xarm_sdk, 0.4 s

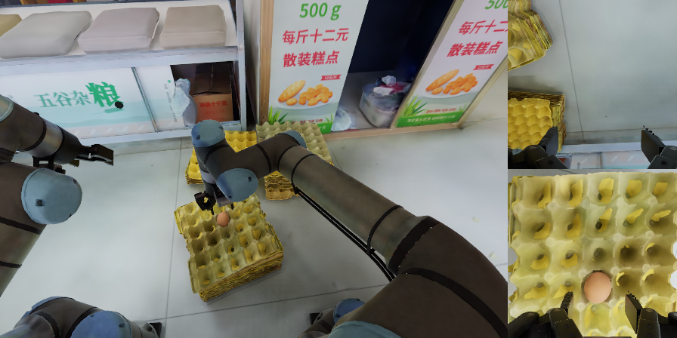R 330 31 251, 1 0 -100, -33 94 0, 58. L 379 360 428, 47 -1 -88, 0 100 -1, 87. Camera -110 -49 920, 67 -3 -74, -5 -100 0
right.set_servo_cartesian([329.8, 31.4, 250.7, 179.9, 0.4, -160.5])
right.set_gripper_position(567)
left.set_servo_cartesian([379.0, 360.2, 428.2, -179.2, 28.0, -179.7])
left.set_gripper_position(846)

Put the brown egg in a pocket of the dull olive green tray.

right.set_servo_cartesian([329.6, 31.7, 310.7, 179.8, 0.6, -160.5])
right.set_gripper_position(571)
left.set_gripper_position(847)
